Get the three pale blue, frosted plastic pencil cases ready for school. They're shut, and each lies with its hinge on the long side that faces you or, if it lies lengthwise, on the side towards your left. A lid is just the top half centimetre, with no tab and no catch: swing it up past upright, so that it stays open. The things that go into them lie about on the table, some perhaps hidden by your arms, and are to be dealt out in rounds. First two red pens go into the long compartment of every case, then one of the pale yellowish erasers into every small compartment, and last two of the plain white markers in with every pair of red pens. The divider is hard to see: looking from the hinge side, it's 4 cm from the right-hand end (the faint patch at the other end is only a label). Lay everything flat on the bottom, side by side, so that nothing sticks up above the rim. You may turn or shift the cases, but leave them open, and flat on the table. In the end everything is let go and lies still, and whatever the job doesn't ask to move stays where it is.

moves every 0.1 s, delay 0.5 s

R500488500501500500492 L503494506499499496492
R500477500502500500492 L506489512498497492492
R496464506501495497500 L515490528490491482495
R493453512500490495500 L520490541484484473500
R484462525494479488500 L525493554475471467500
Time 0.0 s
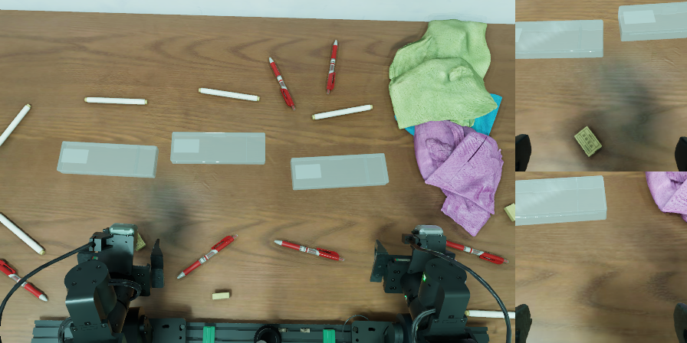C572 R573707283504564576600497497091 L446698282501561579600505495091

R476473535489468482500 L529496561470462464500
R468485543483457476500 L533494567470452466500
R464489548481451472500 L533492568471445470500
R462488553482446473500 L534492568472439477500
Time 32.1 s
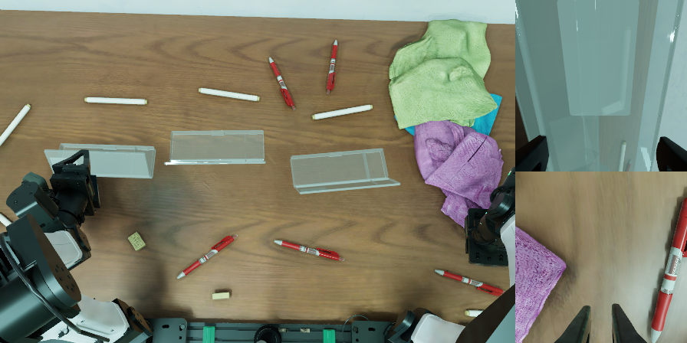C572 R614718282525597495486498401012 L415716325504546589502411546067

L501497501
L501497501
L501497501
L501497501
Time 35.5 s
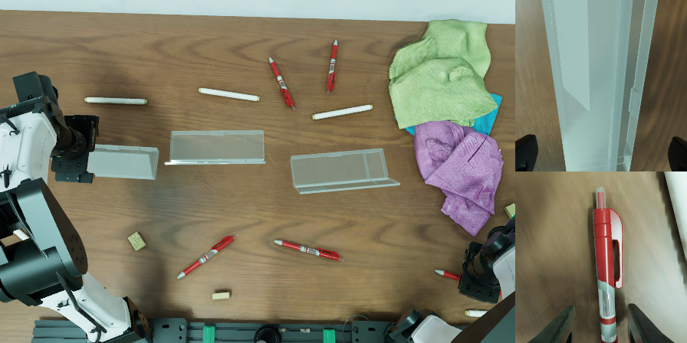C572 R615729267525597491464501407031 L418715328505599515505485599082

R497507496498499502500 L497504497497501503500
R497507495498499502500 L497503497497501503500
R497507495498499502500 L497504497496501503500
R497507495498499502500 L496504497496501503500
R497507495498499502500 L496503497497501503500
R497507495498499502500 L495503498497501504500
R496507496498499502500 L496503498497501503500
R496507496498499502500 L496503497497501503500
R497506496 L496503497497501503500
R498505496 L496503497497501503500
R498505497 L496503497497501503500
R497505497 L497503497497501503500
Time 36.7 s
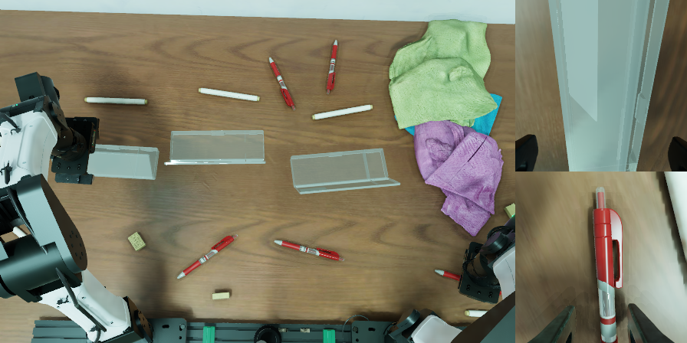C572 R615730266524597491465500407031 L418715328504599514505486599082

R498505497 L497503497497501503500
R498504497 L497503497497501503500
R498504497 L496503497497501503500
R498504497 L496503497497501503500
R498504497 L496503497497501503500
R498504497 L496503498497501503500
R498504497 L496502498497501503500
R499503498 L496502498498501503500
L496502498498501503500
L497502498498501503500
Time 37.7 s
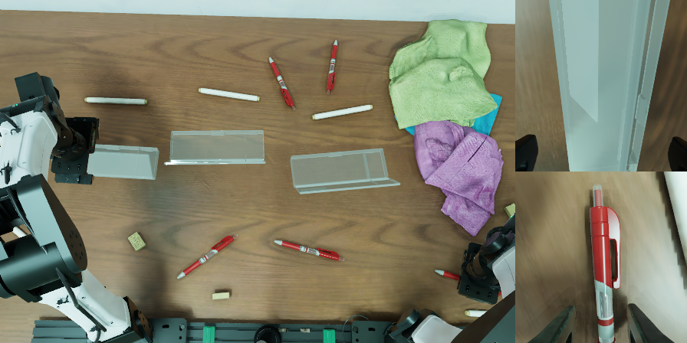C572 R614730266524597491465500406031 L417715328504599514505486599082

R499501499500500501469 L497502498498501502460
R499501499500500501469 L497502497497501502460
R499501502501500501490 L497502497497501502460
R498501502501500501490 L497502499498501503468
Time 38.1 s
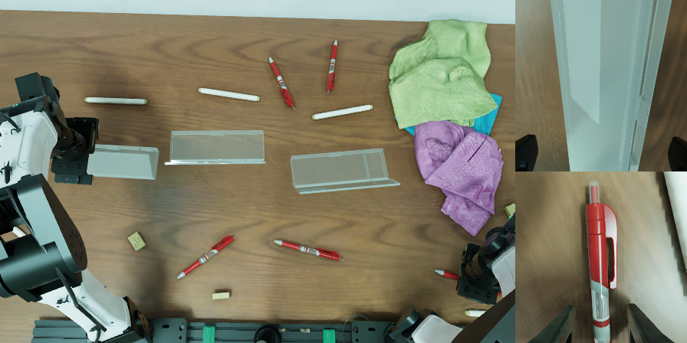C572 R614731266523597490466499406031 L417715327504599514505486599082

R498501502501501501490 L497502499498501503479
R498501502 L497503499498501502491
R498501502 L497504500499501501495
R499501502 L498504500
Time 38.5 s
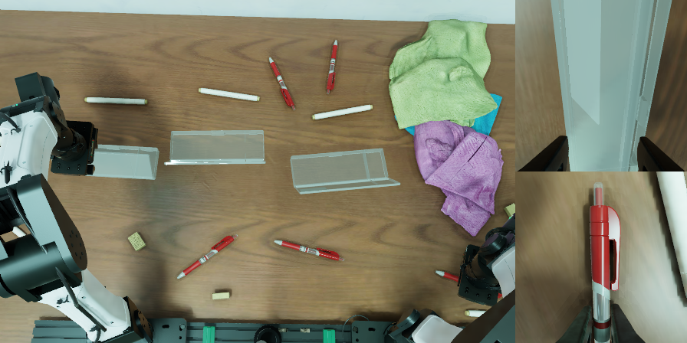C572 R614731265524596489466498406010 L417715327503599514505486599033

R499501502 L498505501
R499501502 L499505501
R503488506503500499490 L499505501
R507476510505500498490 L499504501
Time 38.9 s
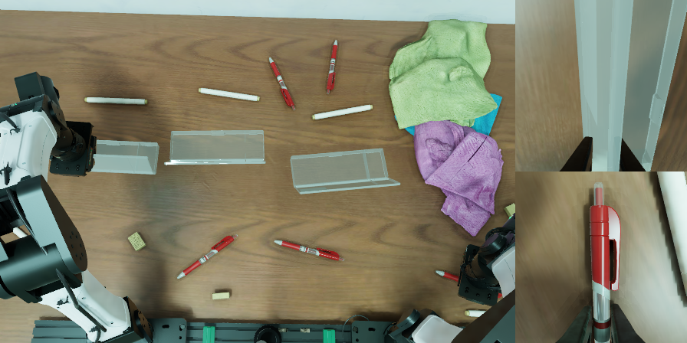C572 R614731265524596489466498406010 L417715327503599512505488599013

R506457517506498497490 L499505501
R507440526507495496490 L498504501
R500433542506488498490 L498497499500501502500
R491433555505482500490 L498490498502501503500
R477444568505477502490 L498487495502501503500
R466457574505474503490 L498485491502501503500
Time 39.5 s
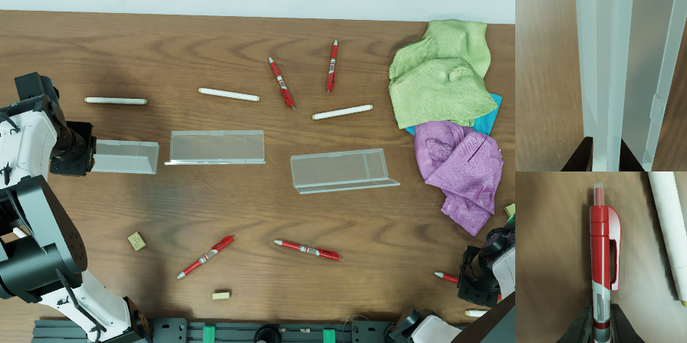C572 R613727264522597488466496406010 L417715327503599512505488599013

R450476572503473504490 L498484489503502502500
R441486568502473505490 L497486488504502502500
R430492560501474505490 L497490487507502501500
R424492555501474504490 L499492487510503501500
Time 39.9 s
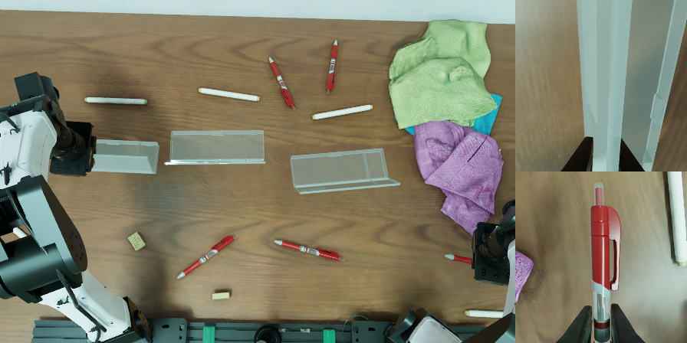C572 R610706278523597493486497401010 L417714326503599513505487599012

R421492543501476504490 L499494487515503500500
R423492535500479504490 L500495487517503500500
R440496523501486503490 L501497487520503499500
R456499518502491503490 L502498488522503499500
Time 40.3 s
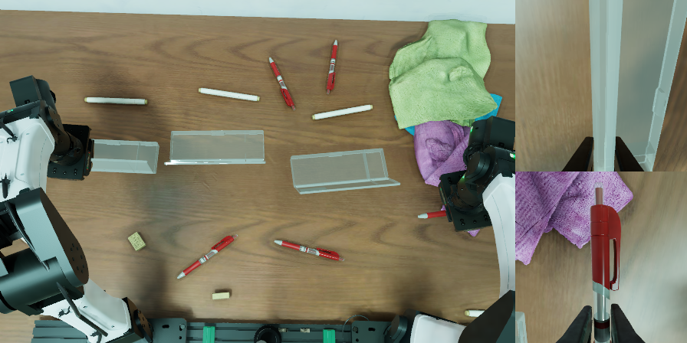C572 R592703301521598500522496403010 L417712323501599516505484599012

R477504507501497502490 L503494488519504499500
R489506501500500501490 L505490488515504499500
R495504501 L502479492510504500500
R496505499 L499470494507504501500
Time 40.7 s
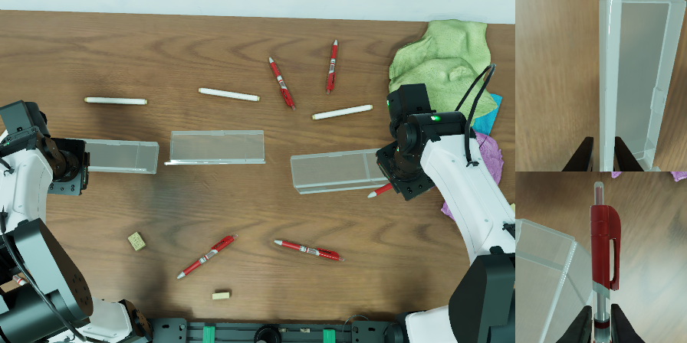C572 R568703313518598503550494414010 L415712320501594534505466594012

R497504499 L497466491502503503500
R499504499499500499490 L492461492500502506500
R498503499 L500471496500507507500
R498502500 L509485498500512508500
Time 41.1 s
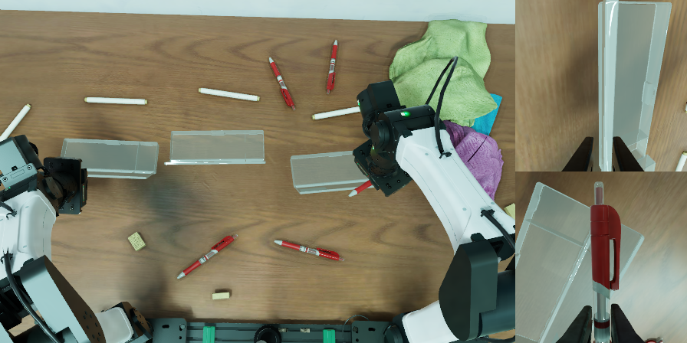C572 R563705314517598503553494416010 L415711316502587549504451587012

R498501500 L528495496499524510500
L542496494499535513500
L556498489500548516500
L563499487500556518500
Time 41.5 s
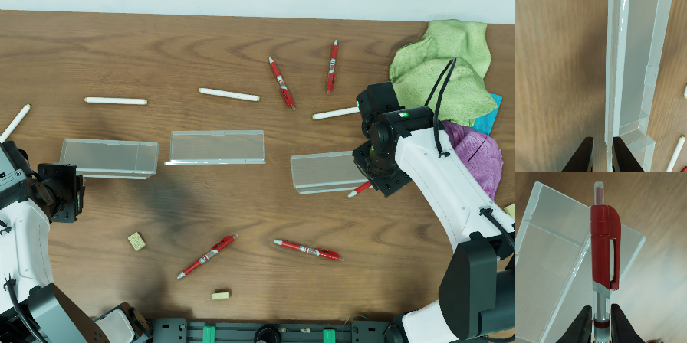C572 R563706313517598503553493416010 L417703311505588547505453588012

L567500486502563519500
L567500485504566519500
L567499487506568519500
L568498490507570518500
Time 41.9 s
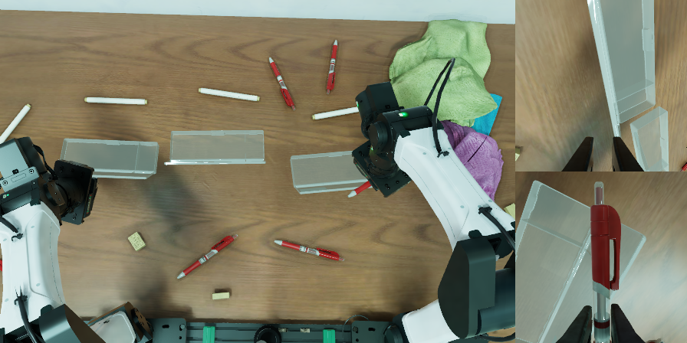C572 R563706313517598503553493416010 L429702309512589544534455582012

L568497489509570517500
L567496490510570516500
L568493491513569514500
L569493490513568512500
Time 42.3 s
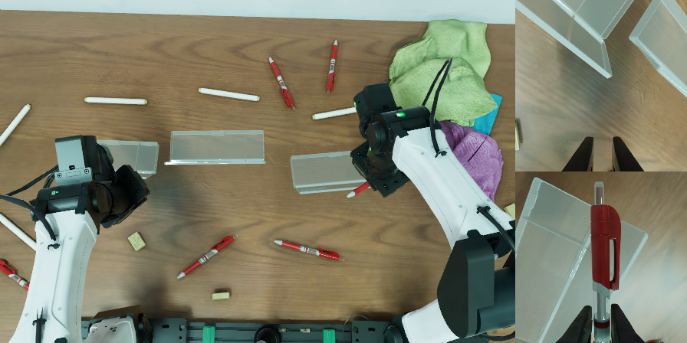C572 R563706313518598502553493416010 L454702304525591533584462539012

L569493489514567510500
L569494488514565509500
L569494487514564507500
L570494486514562506500
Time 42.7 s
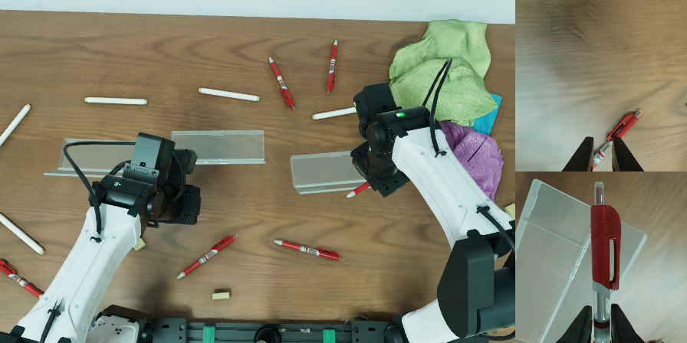C572 R563706313518598502553492416010 L475704299531593518593473477012

L567495486514558505500
L565496486513555504500
L552504491512544502500
L541512496510535500500
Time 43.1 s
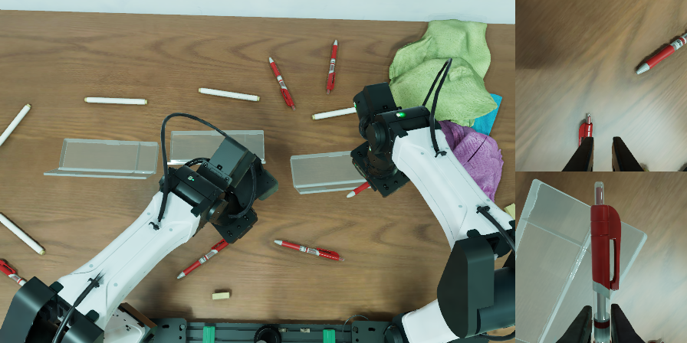C572 R563706313518598502553492416010 L502703291531595502550486415012

L520525498507522501500
L507534498504513502500
L499528498502508503500
L494523495500505504500
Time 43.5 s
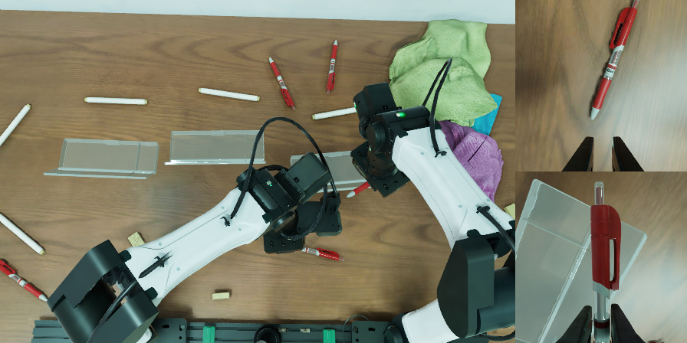C572 R563706313518598502553492416010 L524704285526596495496495400012

L498513498501504502500
L499508499502503501500
L498508499500502501500
L497508500499500501500
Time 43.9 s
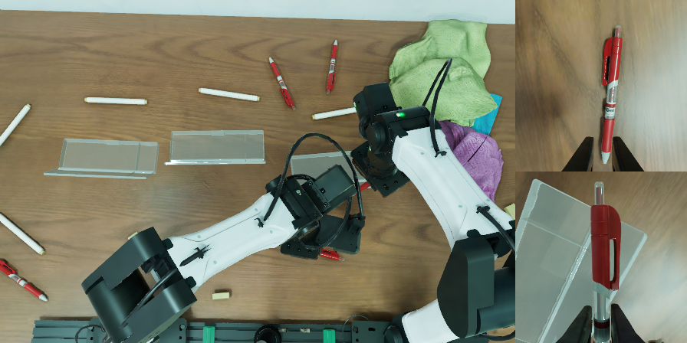C572 R563706313518598502553492416010 L529711285526596495481500402012

L498506500
L498506499
L498505498
L499505498
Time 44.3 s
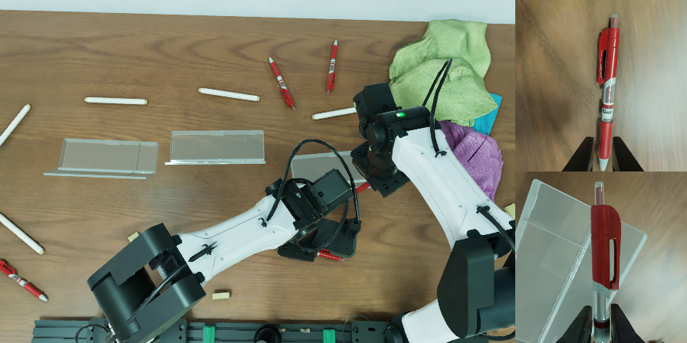C572 R563706313518598502553492416010 L528715284525597494479500402012

L499505499
L499505499
L499505498
L499505498
L499505499
L499505499
L499505498
L499505499
L499505499
L499505499
L499505499
L499505499
L499504498
L499502499
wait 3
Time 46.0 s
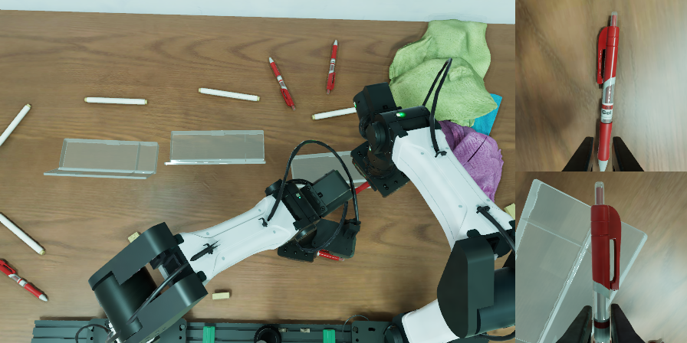C572 R563706313518598503553493416010 L528716284525597494479499402012

L503505496500503500520
L506509493500504500520
L508518492500506501510
L509524491500507501500
L509527491500507501500
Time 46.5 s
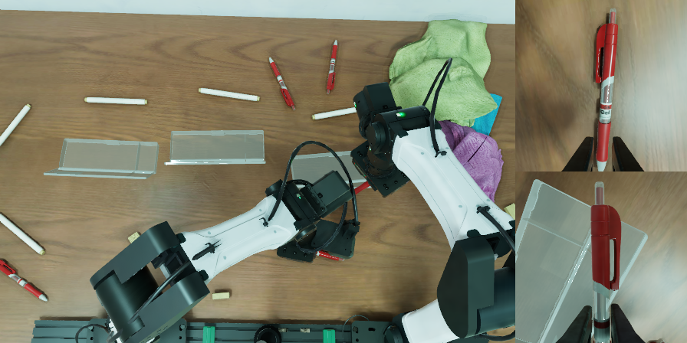C572 R563706314518598503553493416010 L528717284524597494479499402012

L507527491499506501500
L503519496499503501500
L500513499499500500500
L501505500
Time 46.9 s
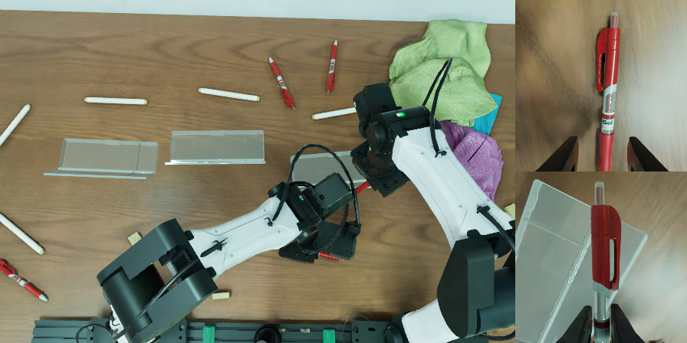C572 R563706314518598503553493416010 L530720284525597494477499403031

L501502499
L501501498
L501500497
L501500497
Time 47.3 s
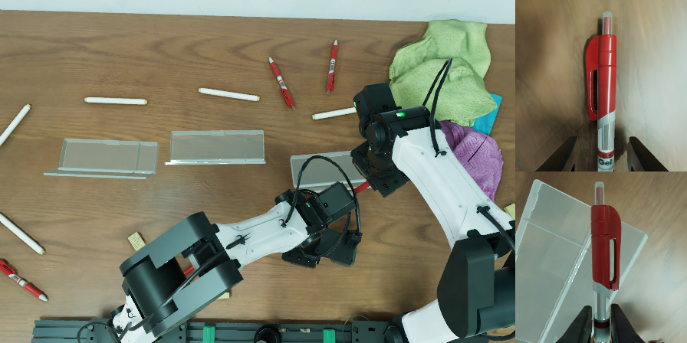C572 R563706314518598503553493416010 L531729283523597492473499404031

L501500497
L501500498
L501500498
L501500497
L501500497
L501500497
L501500498
L501500498
hold
hold
L501500498
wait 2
L500500499500500500469
L500500499500500500469
L500500500500500500490
L500500500500500500490
L500500500500500500490
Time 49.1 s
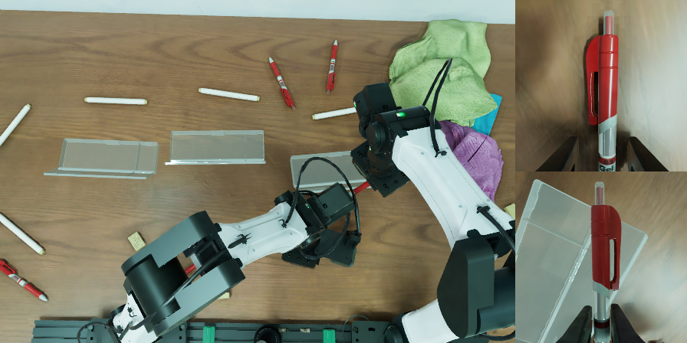C572 R563706314518598503553493416010 L531729283524597493473499404031

L505483504502500498490
L510466507504500495490
L506447512504500494490
L503429519506499493490
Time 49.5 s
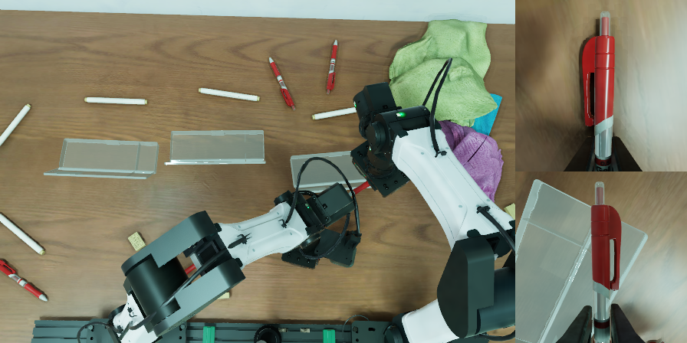C572 R563706314518598503553493416010 L531729283524597492473499404011

L494415533507498491490
L481412546507497492490
R496497506502504500491 L467426557506495492490
R492493513505507500490 L461441562507495493490
R482494521508517498491 L455467562505495495490
R476497525509525497490 L453485562503496497490
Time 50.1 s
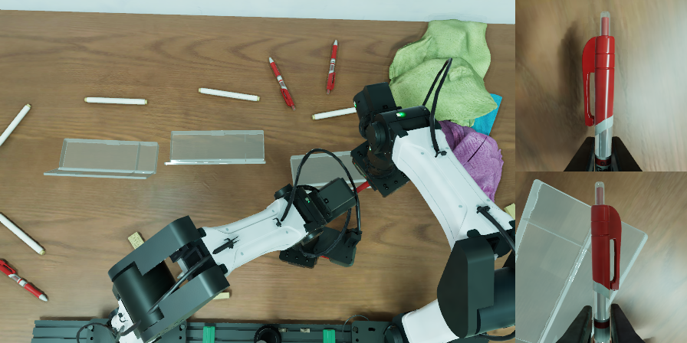C572 R563706314518598503553493416010 L528716283522597490475496403011

R470501528510533497490 L452492561503497498490
R469503529512538497490 L451495561502498498490
R475512525512535498490 L450493561503499498490
R482519520511531499490 L450490562505499497490
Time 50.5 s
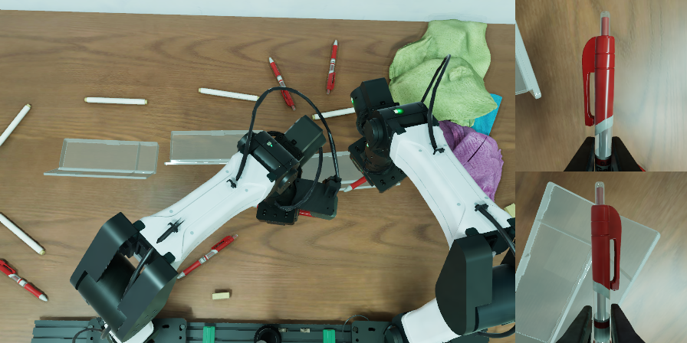C572 R560704318518598507550497413010 L514700302525596493487497401011

R496532506506522498490 L456496556505501497490
R503540499502514498490 L461503550505502497490
R508533492499508497490 L473520533503503498490
R509527487496505496490 L482532519501503499490
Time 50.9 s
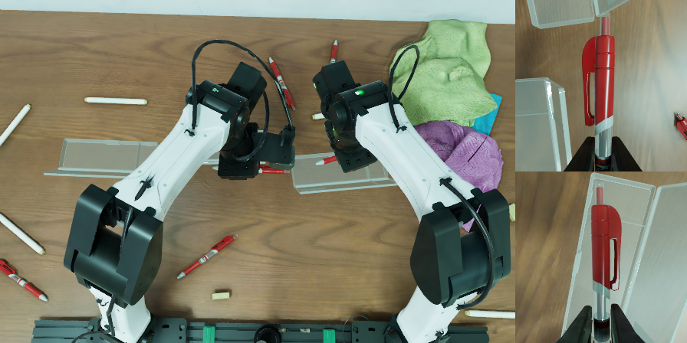C572 R547706328523597511524506403010 L496701322527596494497494400011

R508517490497504497490 L492536509501504499490
R507512492498503498490 L496538500499503500490
R505512491497501498490 L496527497
R504513491497500499490 L496515498
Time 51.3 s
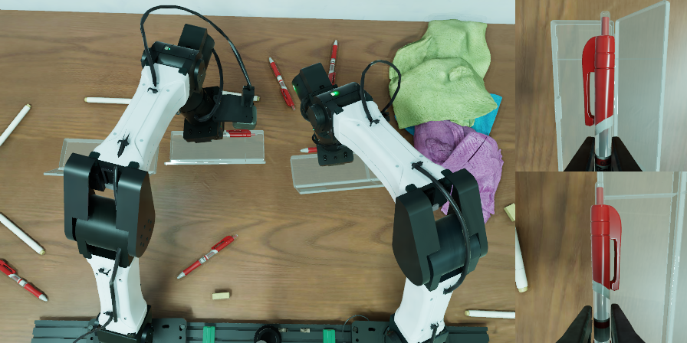C572 R545715331525596513508511401010 L482704338529596496500495400011

R504512491497501499490 L497506500
R505512490496501499490 L497504501
R505511490496501499490 L496505500
R505511490496501499490 L495504501500499501490
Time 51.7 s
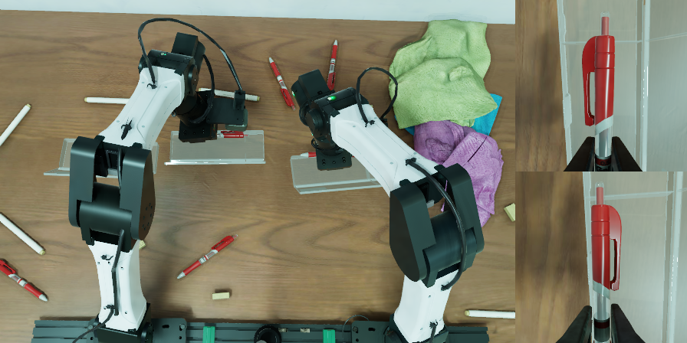C572 R545717331525596512506511401010 L480717340529595495498496400011

R505511490496500499490 L495503501
R505511490496501499491 L495503501
R503508493497500499490 L495502501
R503506494 L495502501
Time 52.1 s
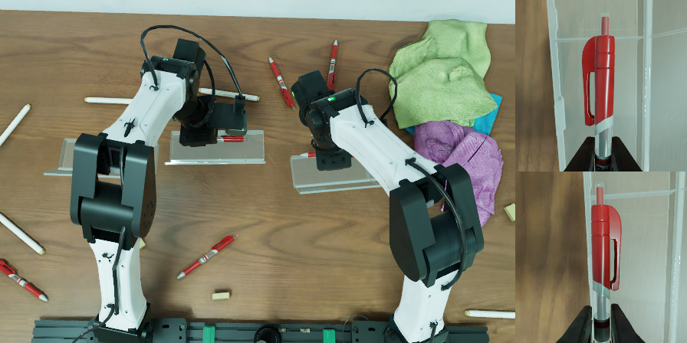C572 R545717331525596513506512401010 L480718340529595496498496400011

R503506494 L495502501
R503506494 L495502501
R503506494 L495502501
R503506494 L495502501
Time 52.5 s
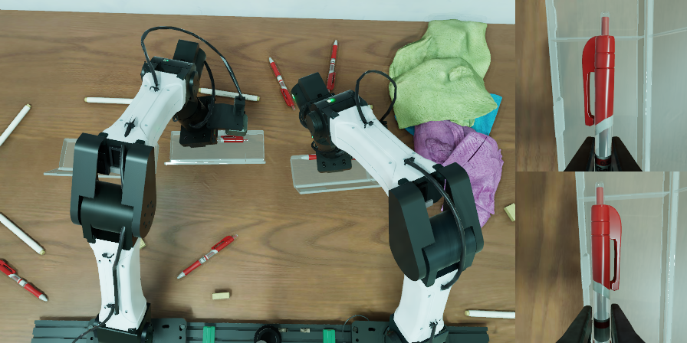C572 R546718330526596511506510401010 L480718340529595496498496400011

R502505496 L495502501
R501503498 L497501500
L498500500
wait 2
R497503500 L496502497498500502490
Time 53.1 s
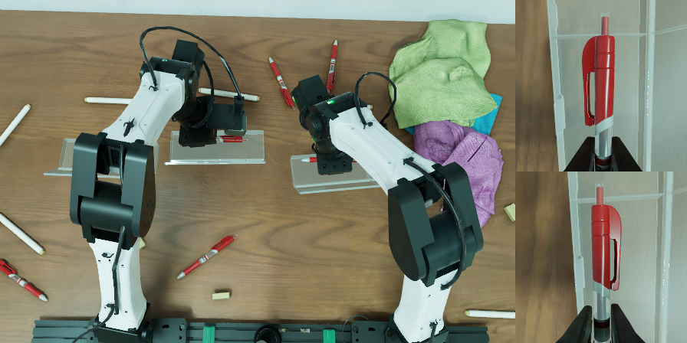C572 R546719329526596510506509401010 L480719340529595496498496400011

R494506501500498500490 L494505493496499503490
R492510502500497500490 L492509491494498503490
R490513502499496500490 L490513490492498504490
R495515502 L494516489492499504490
R500515505499499500490 L500516491494500504490
R501512506 L501512493495501504490
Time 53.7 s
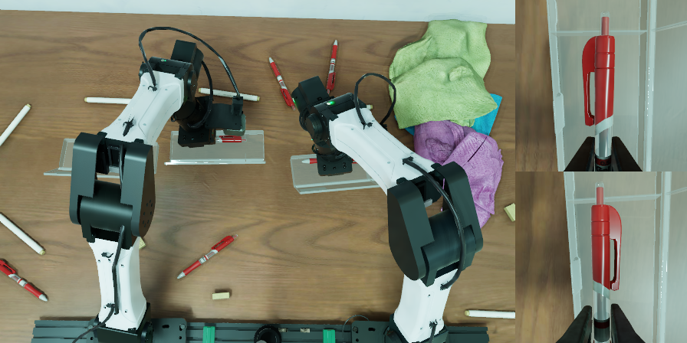C572 R546721329526596510507508401010 L479719340529595495499495400011

R500511504 L501510493496500503490
R497508503 L499508496497500503490
R495506502 L497506499498499502490
R496502502 L498503500
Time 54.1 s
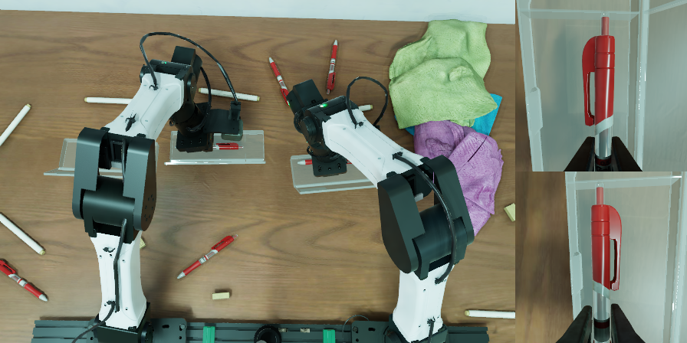C572 R544725330526596510508508401010 L477724337527595489500488401011

R497500503
R497498503
R497497503
R497497503
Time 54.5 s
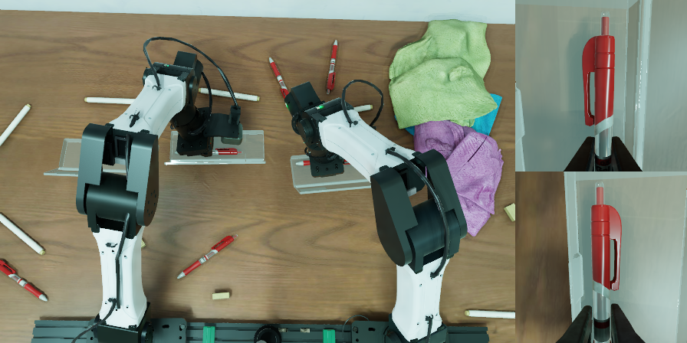C572 R544729331526596509509507401010 L477727336526595485501484401011

R497497503
R497497503 L500498501
R497497503 L500498502
R497497503 L500498502
R497497503 L500498502
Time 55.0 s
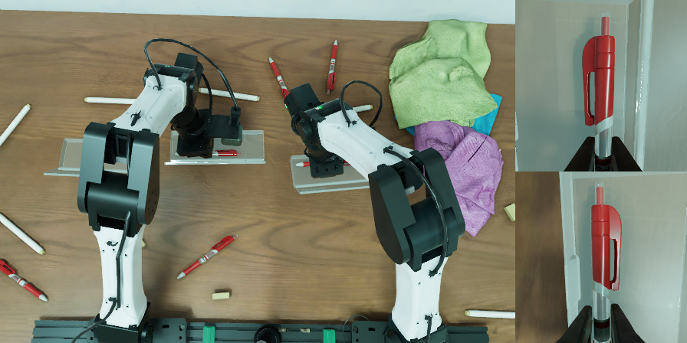C572 R544730331527596509509507401010 L477728336526595484501483401011

R498497503 L500498502
R498498503 L501498502
R498498503 L501498502
R498498503 L501498502
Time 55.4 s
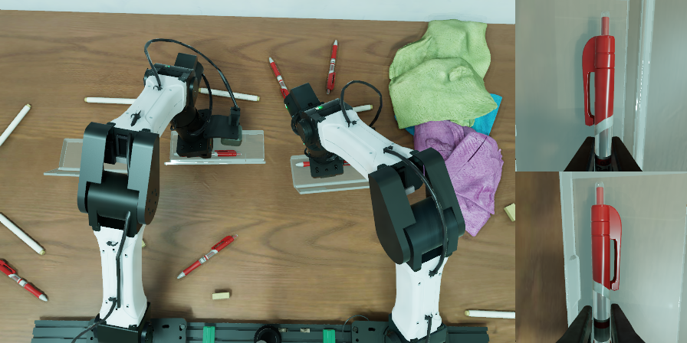C572 R544730331526596509509507401010 L476728335525596484502483401011

R498498503 L500498502
R498497503 L500498502
R498497503 L501498502
R498498503 L501498503
R498498502 L501498503
R499498502 L501498503
R499498502 L500498503
R499498502 L500499502
R499498502 L500498502
R499499502 L501499502
L501498503
L501499502
L500499503
R499499501501499500514 L500498503501500500514
R499500500501499500507 L501499503501500500506
R497482506503499501500 L502481508505500499500
